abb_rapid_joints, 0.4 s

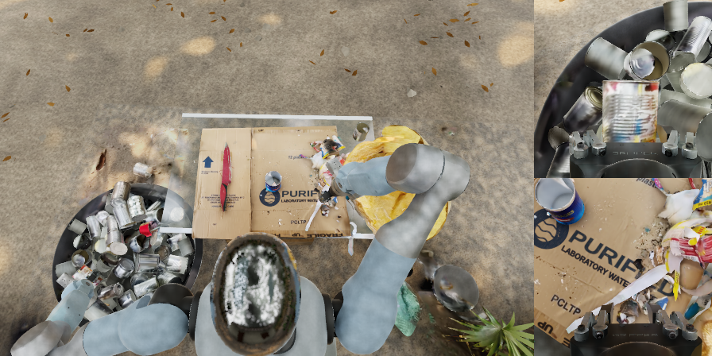R joints 74 70 -146 110 133 -13 -4, 444 -222 546, 17 13 -98, 53 -85 -2, 46. L joints -80 24 156 -64 -112 5 -11, 152 780 285, 28 41 -87, 82 -58 -1, 74. Camera -26 -28 1692, 43 3 -90, 2 -100 -2
T_ROB_R: MoveAbsJ [74.3,70.1,-145.6,109.8,132.8,-13.4,-3.9], vmax, fine, tool0;
T_ROB_R: g_MoveTo 45.9;
T_ROB_L: MoveAbsJ [-80.4,23.6,156.5,-64.3,-111.8,5.1,-11.3], vmax, fine, tool0;
T_ROB_L: g_MoveTo 74.1;

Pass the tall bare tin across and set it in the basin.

T_ROB_R: MoveAbsJ [72.4,70.2,-145.2,111.1,134.9,-14.5,0.0], vmax, fine, tool0;
T_ROB_R: g_MoveTo 44.5;
T_ROB_L: MoveAbsJ [-84.8,28.0,155.2,-60.6,-106.9,7.4,-11.0], vmax, fine, tool0;
T_ROB_L: g_MoveTo 88.8;
